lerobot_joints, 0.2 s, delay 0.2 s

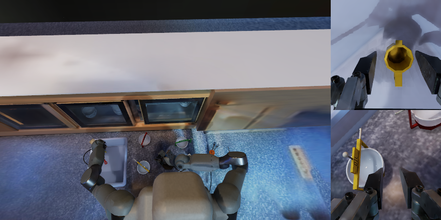R joints -15 54 -70 103 75 -17 20, 335 98 183, 26 63 -74, 76 -60 -25, 22. L joints 30 -47 17 -32 -109 31 -32, 468 602 26, 15 21 -97, 80 -59 -1, 49. Camera 37 43 1508, 50 -3 -87, -5 -100 1
{"right_j1.pos": -15.2, "right_j2.pos": 54.2, "right_j3.pos": -70.4, "right_j4.pos": 103.0, "right_j5.pos": 75.4, "right_j6.pos": -17.1, "right_j7.pos": 20.0, "right_grip.pos": 22, "left_j1.pos": 29.8, "left_j2.pos": -47.5, "left_j3.pos": 17.2, "left_j4.pos": -31.8, "left_j5.pos": -108.6, "left_j6.pos": 30.9, "left_j7.pos": -32.4, "left_grip.pos": 48}

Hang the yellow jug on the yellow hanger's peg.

{"right_j1.pos": -15.2, "right_j2.pos": 54.2, "right_j3.pos": -70.4, "right_j4.pos": 103.0, "right_j5.pos": 75.4, "right_j6.pos": -17.1, "right_j7.pos": 20.0, "right_grip.pos": 22, "left_j1.pos": 29.7, "left_j2.pos": -47.7, "left_j3.pos": 17.2, "left_j4.pos": -31.7, "left_j5.pos": -108.5, "left_j6.pos": 31.0, "left_j7.pos": -32.3, "left_grip.pos": 44}
